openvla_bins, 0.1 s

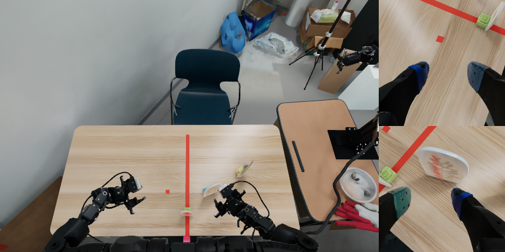R 135 314 1068, -43 -9 90, 78 -53 32, 45. L -206 293 1050, 63 12 77, 40 80 -45, 45. Camera 1253, 0 -48 -88

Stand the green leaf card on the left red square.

133 124 127 130 134 140 128 128 128 128 128 128 128 127
